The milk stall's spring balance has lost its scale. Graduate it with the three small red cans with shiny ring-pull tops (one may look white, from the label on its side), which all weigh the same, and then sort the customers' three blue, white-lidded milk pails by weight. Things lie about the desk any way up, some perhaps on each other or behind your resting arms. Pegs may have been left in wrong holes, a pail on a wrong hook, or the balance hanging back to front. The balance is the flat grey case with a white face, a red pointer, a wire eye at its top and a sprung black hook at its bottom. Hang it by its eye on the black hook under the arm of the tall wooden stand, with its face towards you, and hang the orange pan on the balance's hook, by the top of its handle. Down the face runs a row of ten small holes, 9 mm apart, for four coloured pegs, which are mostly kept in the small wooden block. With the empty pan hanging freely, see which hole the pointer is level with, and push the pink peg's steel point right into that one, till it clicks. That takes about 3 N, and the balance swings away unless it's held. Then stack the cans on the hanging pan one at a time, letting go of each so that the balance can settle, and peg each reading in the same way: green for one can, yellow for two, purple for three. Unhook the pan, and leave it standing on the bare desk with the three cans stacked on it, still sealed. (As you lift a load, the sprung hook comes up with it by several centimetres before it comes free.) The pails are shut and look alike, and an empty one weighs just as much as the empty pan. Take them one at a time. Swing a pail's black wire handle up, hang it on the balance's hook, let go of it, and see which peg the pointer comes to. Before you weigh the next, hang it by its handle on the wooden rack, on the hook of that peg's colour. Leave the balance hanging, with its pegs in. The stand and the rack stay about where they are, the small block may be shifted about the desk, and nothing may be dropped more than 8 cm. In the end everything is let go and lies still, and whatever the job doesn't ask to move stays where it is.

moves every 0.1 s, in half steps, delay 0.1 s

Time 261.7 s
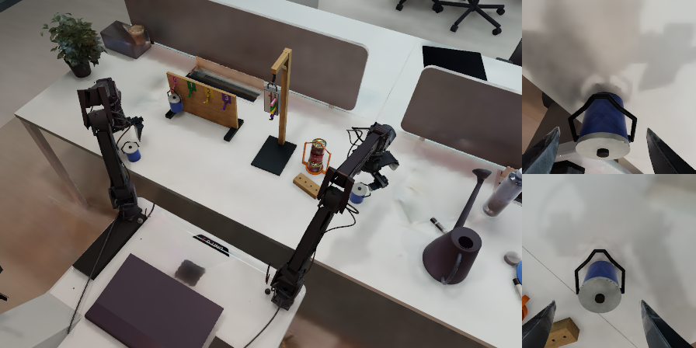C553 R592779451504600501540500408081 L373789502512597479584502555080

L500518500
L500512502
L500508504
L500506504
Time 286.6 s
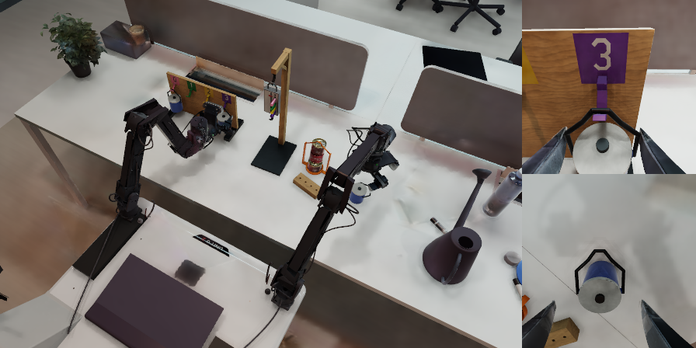C553 R592779451504600501540499408081 L465774533543514589590501457065

L498502500498500502510
L500502500500500502507
L498508498
L498510498
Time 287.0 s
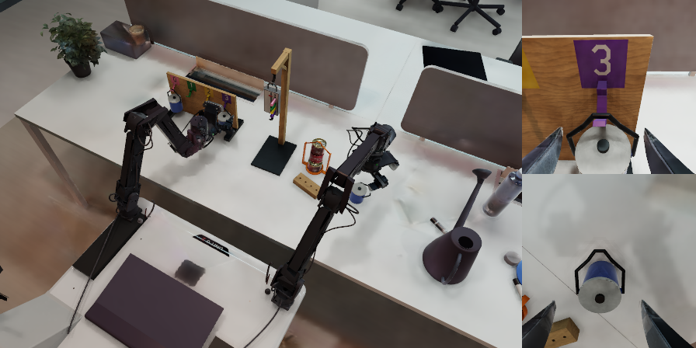C553 R592779451504600501540499408081 L466773533543513590590501457074

L498510498
L498508500
L498508500
L500508500
L500506500
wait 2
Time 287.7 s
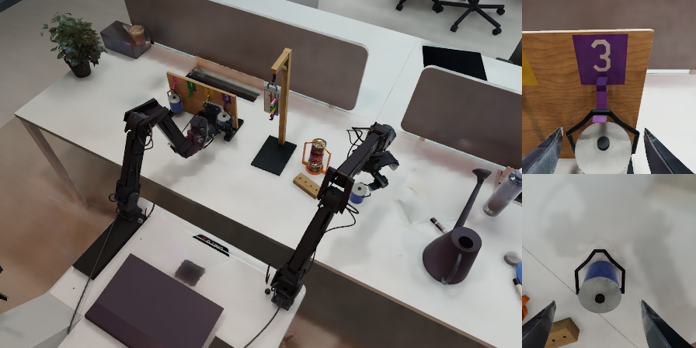C553 R592779451504600501540499408081 L465774533543514589590502457074

hold
R502522500504502490500 L489496476
R504544502509502480500 L478494453
R512548511511502480500 L473478441
R519540519511502486500 L473464439506498492500
R517538513506502492500 L472464443506498492500
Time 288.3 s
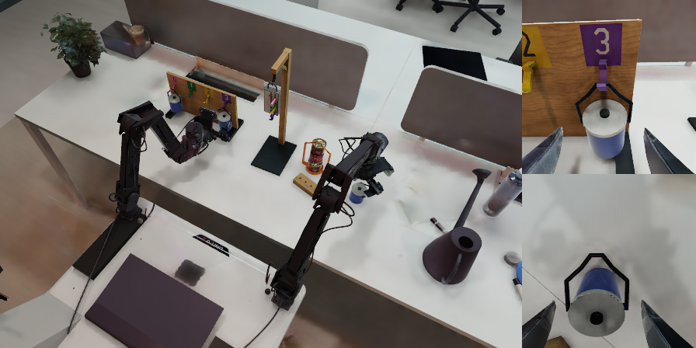C553 R591789451511599504541499409081 L460773522543515589590503456074

R512522505 L472462445506498492500
R508508502 L472460443506498494500
R506502500 L474460447506498494500
R504502500 L472462447506498494500
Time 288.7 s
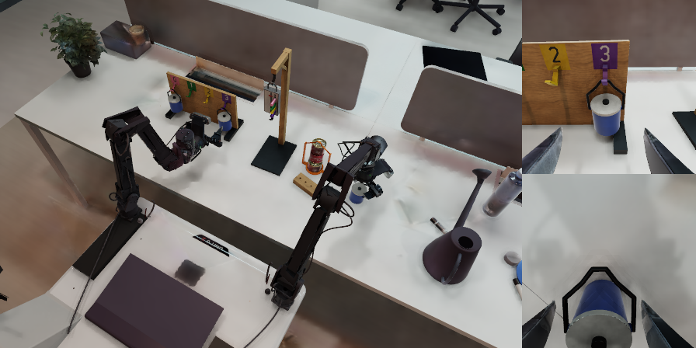C553 R592792452513599505540500408081 L456768512543512590590502457074

R504502500 L470466443506498496500
R504502500 L472470445504498496500
L472472449504496496500
L474476453
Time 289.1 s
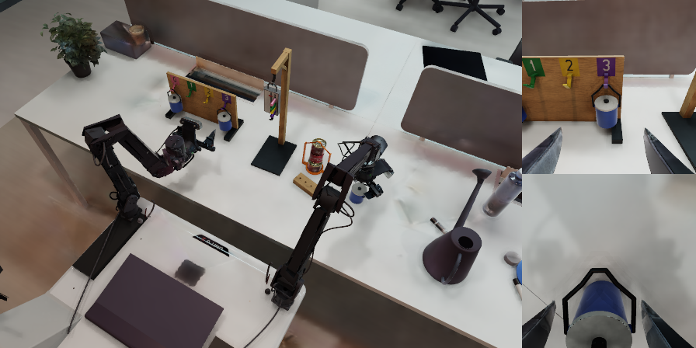C553 R592792452513599505540500408081 L451761501542506590590501457074

L478480459504498500500
L481484467
L489492479
L491494484500498500500
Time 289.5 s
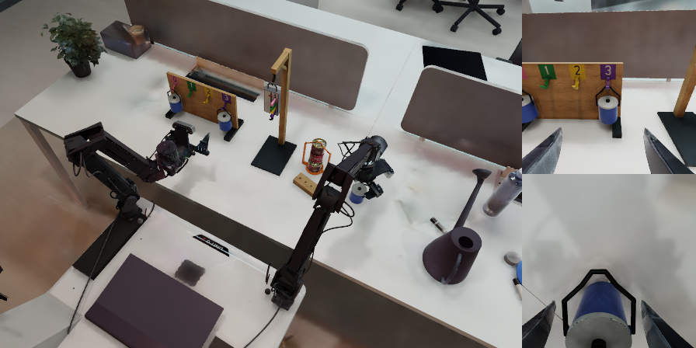C553 R593792452514599505540500408081 L447756494542504591591501458074

L491494482
L491492484502498500500
L493496486
L493496488
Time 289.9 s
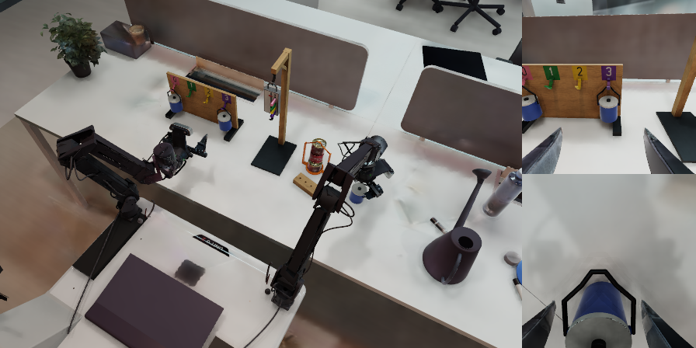C553 R593792452514599505540500408081 L445755491541503591591501459074

L493492488
L493496488500500500500
L494498490
L498500496
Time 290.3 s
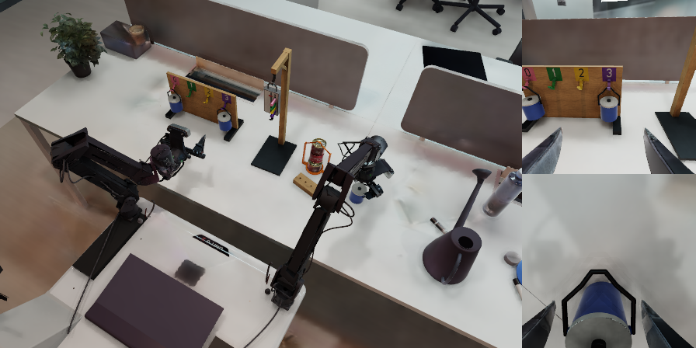C553 R593792452514599505540500408081 L444753488541502591591501459074

hold
hold
hold
R500500500500500500460
